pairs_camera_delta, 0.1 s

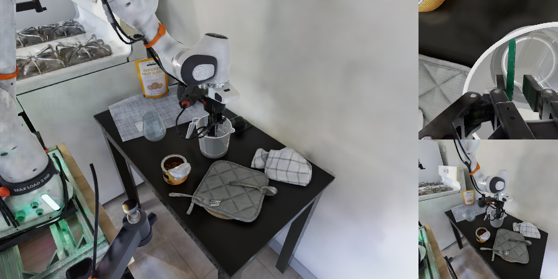R 15 -8 924, -2 83 56, 16 -55 82, 21. Camera 691, -1 -75 -66

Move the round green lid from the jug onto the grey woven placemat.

position x=+0 y=+0 z=-1 rotation rx=+0.0 ry=+0.1 rz=+0.2 grip=-2
